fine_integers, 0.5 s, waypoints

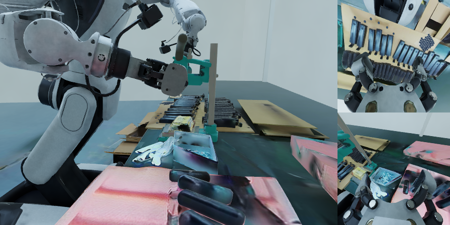R 352 -441 216, 88 38 -28, 39 -92 -1, 120. L 303 153 170, -30 -12 -95, -33 94 -2, 108. Camera 390 -927 268, -12 96 -25, 99 12 0
35240,-44108,21562,-22904,-4542,-17086,12020,30283,15271,16987,4646,-27780,1030,10801

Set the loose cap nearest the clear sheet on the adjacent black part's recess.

35240,-44108,21562,-22904,-4542,-17086,12020,26851,14596,11833,-495,-28992,683,2138
